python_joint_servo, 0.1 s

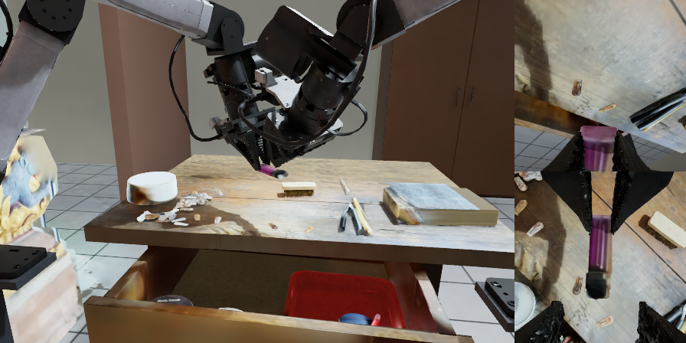R joints 76 92 64 -29 30 19, 179 -41 143, 60 32 -73, 66 -72 22, 49. L joints -52 120 103 -60 17 -95, 247 11 109, -10 -35 -93, 66 -72 20, 21. Camera -409 -67 287, 95 12 -29, 13 -99 0
right.servo_j([1.322, 1.610, 1.118, -0.509, 0.521, 0.339])
right.gripper.move(0.049)
left.servo_j([-0.903, 2.100, 1.803, -1.043, 0.297, -1.650])
left.gripper.move(0.021)

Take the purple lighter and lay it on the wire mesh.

right.servo_j([1.321, 1.615, 1.115, -0.505, 0.515, 0.335])
right.gripper.move(0.050)
left.servo_j([-0.902, 2.104, 1.805, -1.044, 0.295, -1.647])
left.gripper.move(0.008)
